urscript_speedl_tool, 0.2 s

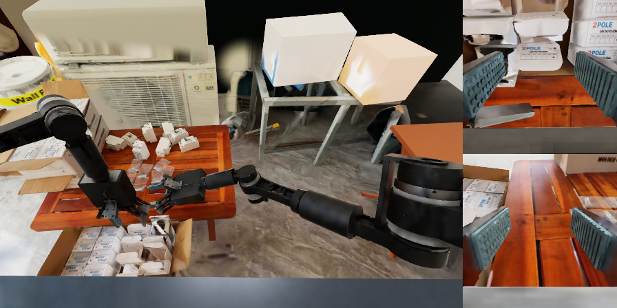R -271 647 363, -91 41 1, 1 0 100, 60. L -290 623 264, 4 99 -12, -100 3 -4, 67. Base. Camera 704, 0 76 65, 100 0 0

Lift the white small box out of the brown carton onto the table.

speedl(in_tool([0.000, 0.000, 0.000, 0.00, 0.00, 0.00]), a=5) # right
rq_move(69) # right
speedl(in_tool([-0.003, 0.004, 0.041, 0.00, 0.00, 0.00]), a=5) # left
rq_move(45) # left
set_base([0.000, 0.000, 0.00])
